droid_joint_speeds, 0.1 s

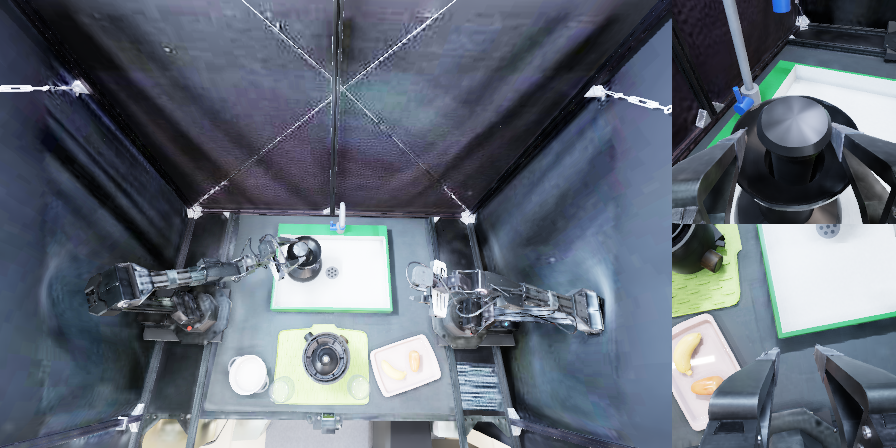R joints -11 -48 39 2 66 -1, 36 -241 265, 8 53 -84, 99 -16 -1, 26. L joints 31 -15 61 6 -33 -2, 192 116 192, 44 -87 -24, -89 -45 -2, 62. Camera -172 7 1141, 44 -2 -90, 1 -100 3

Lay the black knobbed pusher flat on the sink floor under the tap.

[0.00, 0.00, 0.00, 0.00, 0.00, 0.00, 0.59, -0.01, 0.02, -0.03, -0.01, 0.01, 0.01, 0.00]
